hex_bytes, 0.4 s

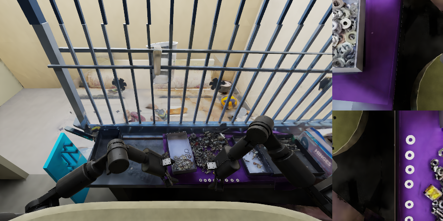R 200 690 278, -25 97 0, 1 0 100, 78. L 47 690 304, 64 76 8, 12 0 -99, 78. Base. Camera 812, 0 68 73, 100 0 0

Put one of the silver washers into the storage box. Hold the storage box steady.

8008008008008008000008008008008008008000008E8848800
